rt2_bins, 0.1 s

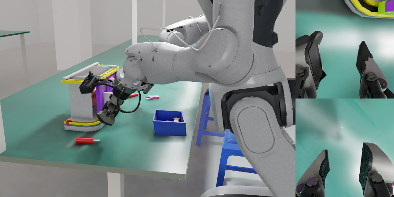R 349 -162 77, 43 27 -86, 65 -76 9, 36. L 378 179 74, 53 -23 -81, 4 -95 30, 37. Camera -28 1159 452, 25 -92 -29, -97 -26 0

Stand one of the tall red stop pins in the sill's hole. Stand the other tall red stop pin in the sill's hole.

0 136 111 123 116 145 140 174 136 140 123 134 149 135 175
